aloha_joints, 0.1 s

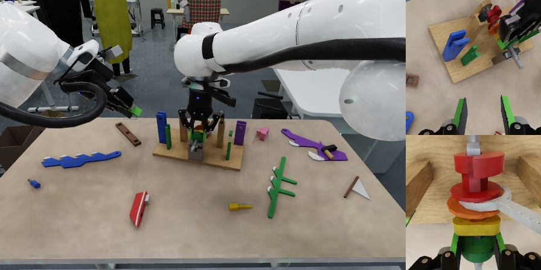R joints 34 31 -1 -82 11 104 47, 529 1 89, -20 5 -98, -26 -97 0, 40. L joints -4 -15 -8 -136 -51 130 52, 495 193 203, 20 -63 -75, -54 -71 45, 44. Camera -75 5 557, 79 -3 -61, -2 -100 2
[-0.067, -0.264, -0.140, -2.365, -0.896, 2.268, 0.910, 0.50, 0.595, 0.535, -0.014, -1.428, 0.191, 1.821, 0.822, 0.46]

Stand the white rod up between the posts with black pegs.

[-0.067, -0.264, -0.140, -2.365, -0.896, 2.268, 0.910, 0.50, 0.603, 0.525, -0.018, -1.456, 0.169, 1.863, 0.820, 0.00]
